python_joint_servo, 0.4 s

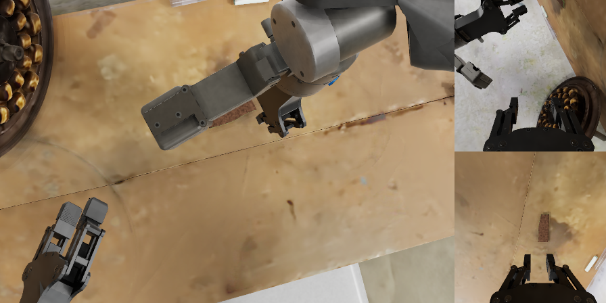R joints 55 22 -99 -84 -3 51 52, 321 -63 84, -1 0 -100, 97 24 -1, 22. L joints 1 53 81 -86 62 38 44, 249 137 135, 80 -58 -16, 11 40 -91, 45. Camera 194 156 867, 11 -22 -97, -25 -95 18
right.servo_j([0.957, 0.382, -1.722, -1.473, -0.047, 0.889, 0.914])
right.gripper.move(0.022)
left.servo_j([0.023, 0.921, 1.422, -1.504, 1.076, 0.667, 0.769])
left.gripper.move(0.045)

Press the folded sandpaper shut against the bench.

right.servo_j([0.994, 0.470, -1.692, -1.594, -0.086, 0.907, 0.984])
right.gripper.move(0.035)
left.gripper.move(0.046)
